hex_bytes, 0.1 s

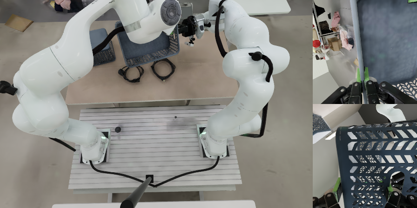R 43 672 706, -94 -2 -35, 30 -54 -78, 73. L -64 539 664, -29 62 73, 19 78 -59, 7. Camera 988, -2 93 37, 100 2 0

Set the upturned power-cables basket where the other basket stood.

7B48168007FC7FA7119928058027858FC7F37FCFFF
